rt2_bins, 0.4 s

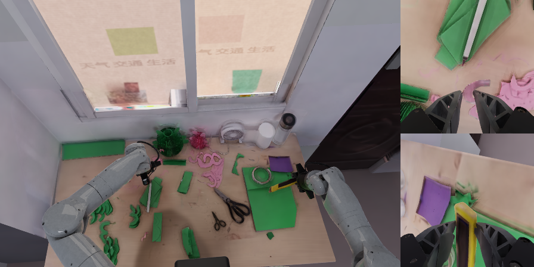R 420 -436 70, 35 8 -93, -89 -27 -36, 29. L 508 221 71, 20 5 -98, -24 97 0, 14. Camera 20 5 1246, 50 -3 -87, -6 -100 0

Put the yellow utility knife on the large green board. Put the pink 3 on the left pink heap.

0 97 135 128 127 129 156 255 138 165 128 128 128 131 255
